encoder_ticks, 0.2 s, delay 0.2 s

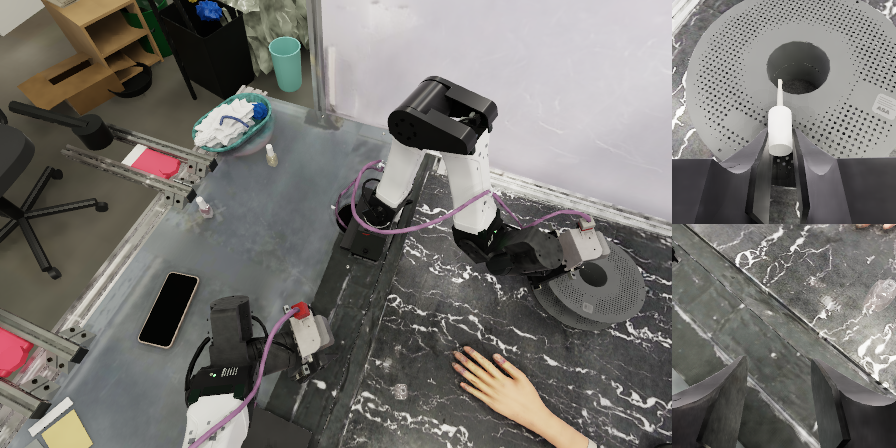R joints 118 74 34 -14 63 53, 7 -13 108, 67 63 -38, 68 -73 -2, 46. L joints -17 95 31 41 -42 -12, 393 302 84, 85 45 -29, 45 -89 -6, 14. Camera 76 -138 778, -19 46 -87, 93 37 -1
3388,2889,2431,1883,2769,2651,46,1854,3130,2396,2519,1570,1911,14

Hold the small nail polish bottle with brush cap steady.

3483,2995,2644,1843,2506,2444,45,1859,3176,2375,2658,1605,1933,0
